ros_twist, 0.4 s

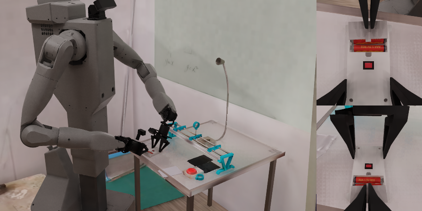R 342 35 37, 38 78 -50, 90 -44 0, 3. L 380 106 19, -23 -45 -86, -89 46 -1, 55. Camera 994 -1602 950, -31 89 -34, 94 33 0

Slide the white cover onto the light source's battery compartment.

right_twist: {linear: {x: -0.003, y: -0.004, z: -0.002}, angular: {x: 0.04, y: -0.04, z: -0.01}}
right_gripper: {position: 0.003}
left_twist: {linear: {x: -0.003, y: -0.001, z: 0.000}, angular: {x: -0.01, y: 0.01, z: -0.01}}
left_gripper: {position: 0.045}
